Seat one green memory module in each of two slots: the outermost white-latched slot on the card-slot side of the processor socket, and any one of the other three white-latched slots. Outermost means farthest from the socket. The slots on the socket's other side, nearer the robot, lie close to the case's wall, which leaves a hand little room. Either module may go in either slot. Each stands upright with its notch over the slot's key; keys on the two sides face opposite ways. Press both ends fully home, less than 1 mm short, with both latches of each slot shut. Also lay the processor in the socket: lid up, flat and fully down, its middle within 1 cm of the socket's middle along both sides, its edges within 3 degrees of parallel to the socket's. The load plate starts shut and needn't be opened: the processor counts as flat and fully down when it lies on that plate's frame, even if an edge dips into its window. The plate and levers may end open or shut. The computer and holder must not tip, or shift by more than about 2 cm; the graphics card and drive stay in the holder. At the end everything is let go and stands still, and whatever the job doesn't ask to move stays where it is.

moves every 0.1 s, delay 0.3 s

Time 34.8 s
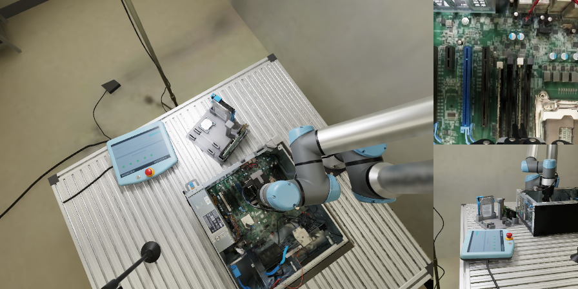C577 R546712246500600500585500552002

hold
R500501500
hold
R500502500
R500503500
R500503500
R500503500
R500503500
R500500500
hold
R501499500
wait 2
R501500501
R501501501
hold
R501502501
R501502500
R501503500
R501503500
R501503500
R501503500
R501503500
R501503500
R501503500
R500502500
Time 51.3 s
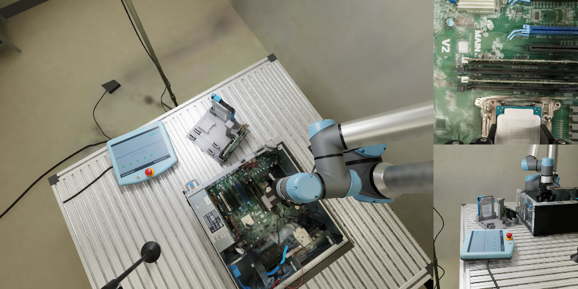C577 R559711251501600500448501585044

hold
hold
R500501500
hold
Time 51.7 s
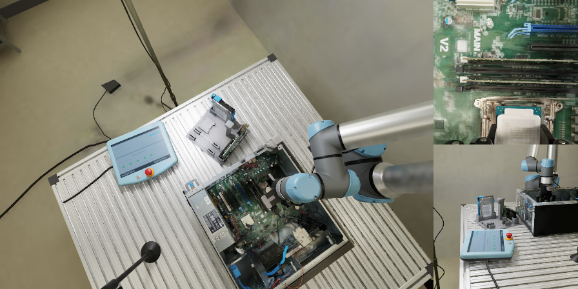C577 R559712251500600500448501585044

R500503500
R500503500
R500504501
R500503501501501500490
R500504501
R500504501
R500504500
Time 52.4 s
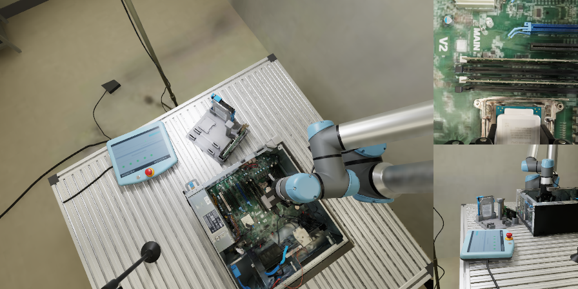C577 R559713251500600500448501585044

R500504500
R500504500
R500504500
R500504500
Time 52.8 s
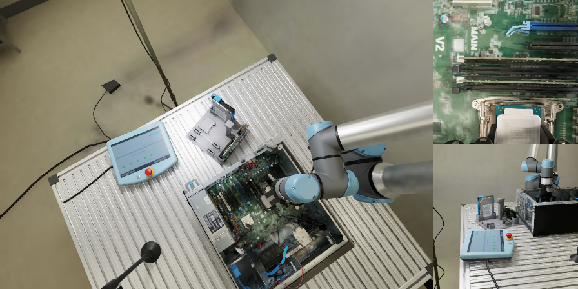C577 R559714251500600500449500586044

R500503500
R500503500
R500502500
R500502500
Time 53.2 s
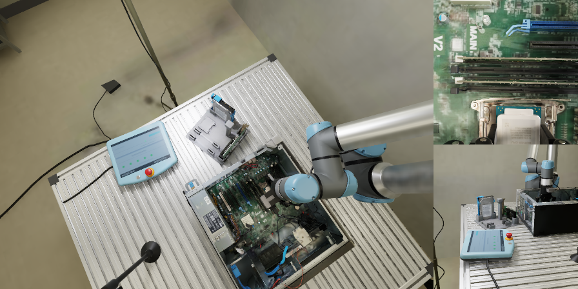C577 R559715251500600500449500586044

hold
R501502500
hold
R500502500
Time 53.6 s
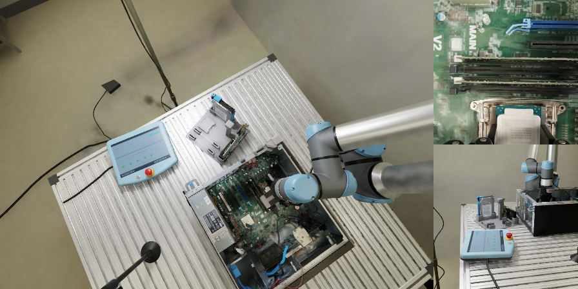C577 R559715251500600500449500586044

hold
R500502500
hold
R500500500
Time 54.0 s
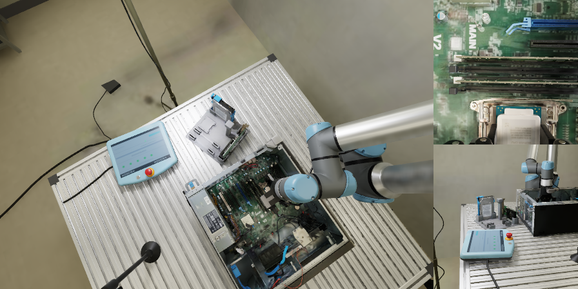C577 R559716251500600500449500586044

hold
R500499500
R500498500
R500497500
